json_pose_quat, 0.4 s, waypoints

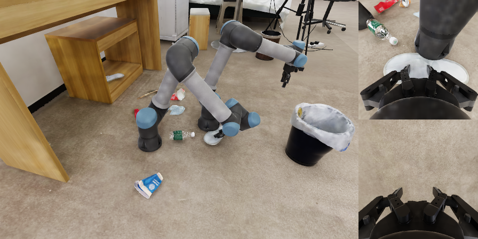R 0 -832 182, 1 3 -100, -75 67 2, 85. L -131 -205 35, 60 25 -76, 39 -92 1, 50. Camera -853 399 885, 71 -32 -63, -41 -91 0
{"right": {"position": [0.000, -0.832, 0.182], "rotation": [0.010, -0.408, 0.913, 0.014], "gripper": 0.085}, "left": {"position": [-0.131, -0.205, 0.035], "rotation": [0.066, -0.920, -0.186, -0.338], "gripper": 0.050}}

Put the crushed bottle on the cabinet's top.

{"right": {"position": [0.000, -0.832, 0.183]}, "left": {"position": [-0.146, -0.211, 0.035], "rotation": [0.065, -0.920, -0.187, -0.338]}}
